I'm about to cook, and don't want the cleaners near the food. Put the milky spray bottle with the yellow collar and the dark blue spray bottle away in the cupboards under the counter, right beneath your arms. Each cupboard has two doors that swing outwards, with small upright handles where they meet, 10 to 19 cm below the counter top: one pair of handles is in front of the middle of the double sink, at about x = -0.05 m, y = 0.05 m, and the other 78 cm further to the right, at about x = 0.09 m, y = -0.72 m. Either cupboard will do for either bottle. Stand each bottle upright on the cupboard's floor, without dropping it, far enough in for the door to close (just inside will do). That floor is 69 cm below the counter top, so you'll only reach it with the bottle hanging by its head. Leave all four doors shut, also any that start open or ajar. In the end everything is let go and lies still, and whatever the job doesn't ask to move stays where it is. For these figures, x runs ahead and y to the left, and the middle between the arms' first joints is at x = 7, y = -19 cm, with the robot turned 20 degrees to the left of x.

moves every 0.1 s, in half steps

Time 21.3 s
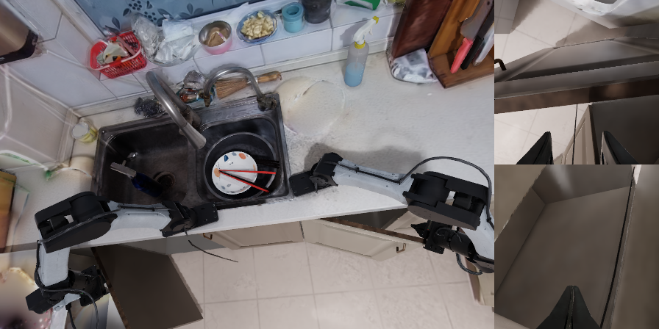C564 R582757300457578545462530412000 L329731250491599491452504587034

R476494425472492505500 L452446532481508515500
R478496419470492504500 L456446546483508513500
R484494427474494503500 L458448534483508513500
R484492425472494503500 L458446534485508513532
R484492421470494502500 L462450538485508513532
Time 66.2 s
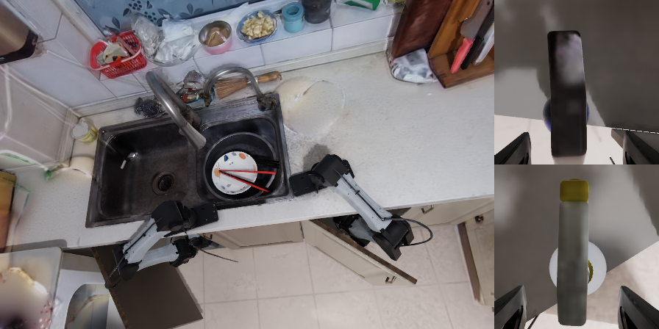C564 R544844331515589544590507456061 L369842311492587549598497522062

R534438462492500498500 L477450475492502500500
R542432452490500495500 L467446470490502501500
R538440456490500495500 L475452475492502502500
R530450465492500498500 L487464479492500500500
R517470475492500498500 L499484488492500498500
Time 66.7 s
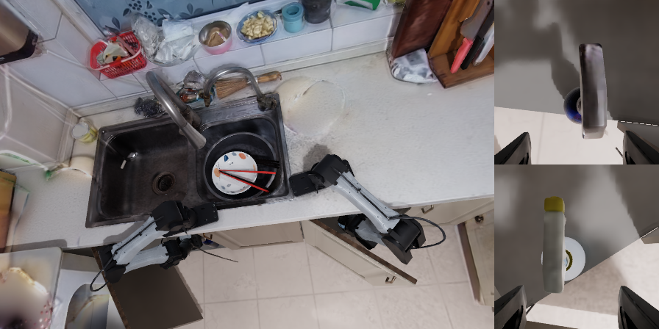C564 R548832327516589543590505456061 L363830308490587548598499522062

R511484481494500500500 L506498492492502498500
R511492483494500500500 L505506490492502498500
R513494481492500498500 L503508488492502498500
R513494481492500498500 L503508488492502498500
R513494481492500498500 L503508488492500498500
R513494481492500498500 L501508488492500500500
R513494481492500500500 L501508488492500500500
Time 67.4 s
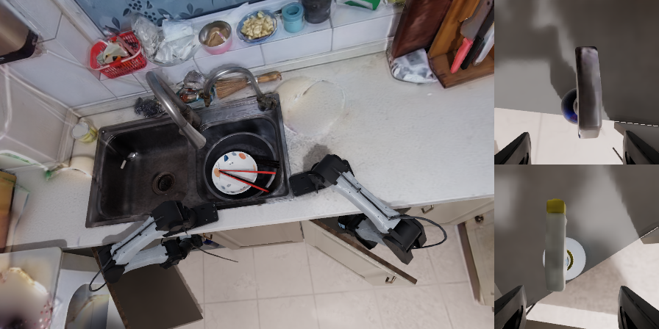C564 R548831327516589543590505456061 L364830309491587549598498522062

R513496481494500500500 L501508488492502500500
R513496481494500500500 L501508488492502500500
R511498483494500500500 L501508488492502500500
R511498483494500500500 L501508488492502500500
R511498483494500500500 L501510488492502500500
R511498483494500500500 L501508488492502500500
R511498483494500500500 L501508488492502500500
R509498482 L501508488492502500500
R505498486 L501508490492502500500
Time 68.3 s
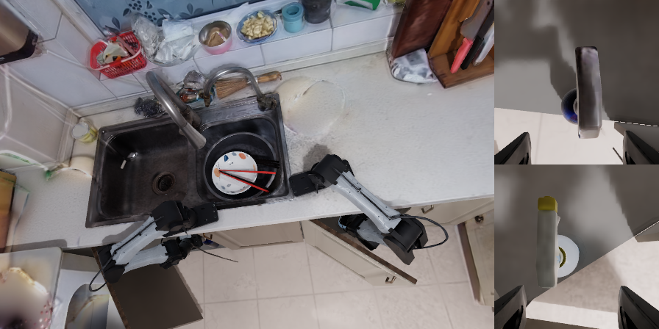C564 R550831325517589542590504456061 L364830309491587549598498522062

R500500494 L501508488492502500500
R496502498 L501508488492502500500
R496502498 L501508488492502500500
R496502498 L501508490492502500500
R496502498 L501508490492502500500
R496502500 L501508488492502500500
R496502498 L501508488492502500500
R496500500 L501508488492502500500
R503510476490500509500 L491492476492494500500
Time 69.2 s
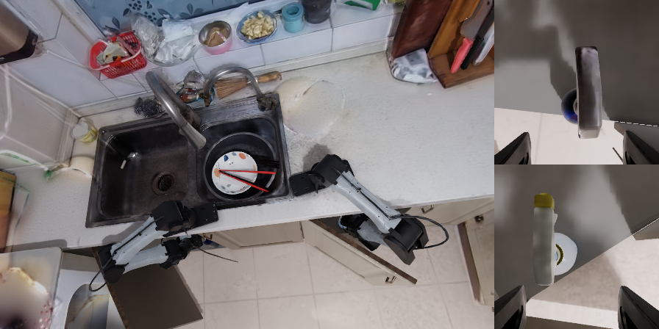C564 R550831325517590541590503456061 L364830309491587549598498522062

R510520454479502517500 L482476461494486502500
R514524429469504524500 L469464438498474504500
R514520413463506528500 L458462422502464506500
R506514428469506524500 L467472438502470506500
R498504426467506528500 L477476449508470506500
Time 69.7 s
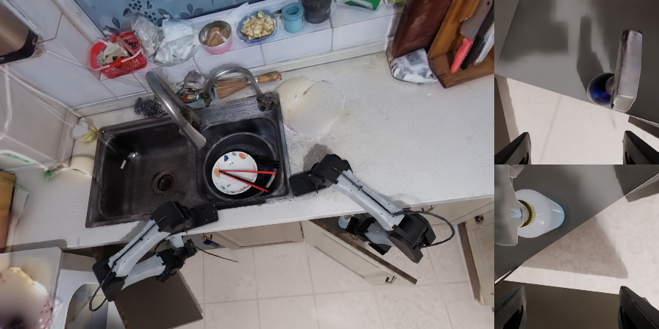C564 R554834313507597524588505453061 L356823296478586545592503540062

R492498421462506532500 L482478453514466507500
R491496437471506527500 L492484468514474505500
R504488426467506522500 L484482457512470507500
R508482418465504522500 L476478451511472511500
R510480424467504522500 L478478453511472511500
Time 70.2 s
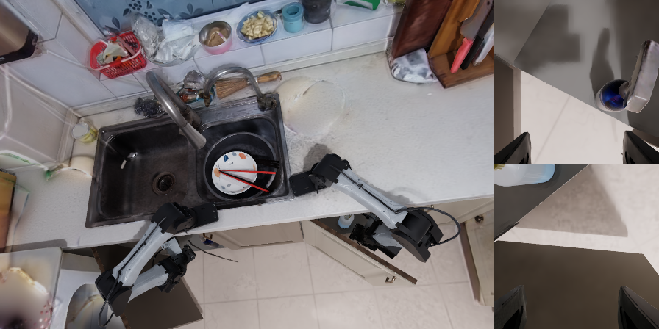C564 R554833302495600507586508450061 L355820290467582547583502555062

R522472419467504520534 L481478447511470511460
R528466421467506518534 L484478451514472509460
R532460420465506520518 L486476453516472509460
R521468441473506517500 L490480463512478507478
R527462447475510513500 L492476460514478507491
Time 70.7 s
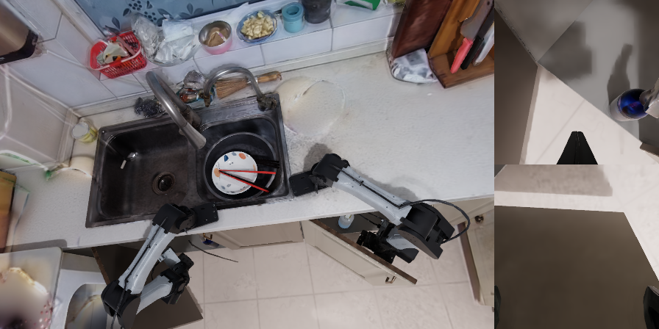C564 R561827289486598488584506447095 L353816281453576545572503570000

R533454450473514511500 L496472458516478507500
R543446446471518511500 L497466446520474507500
R545452450474514507500 L498470454516478507500
R555440451472524505500 L501446444518476507500
R556426457470534504500 L507420434524472509500
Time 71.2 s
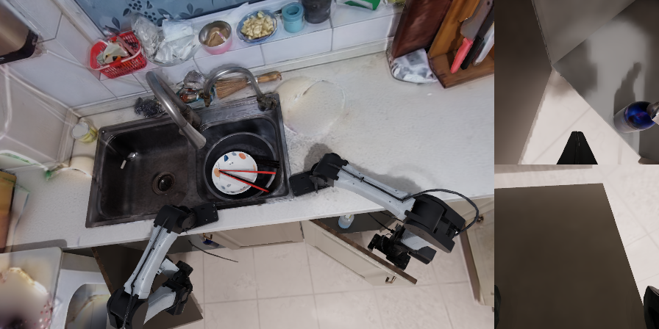C564 R569818281480595475578501438095 L353809271442569544559497581000

R558416459468542502500 L514390423524468507500
R560408457464548496500 L518372421524468505500
R540418460468546496500 L517378447522476501500
R520432465472544499500 L515394473522482499500
R508444468476540499500 L517408487522484497500
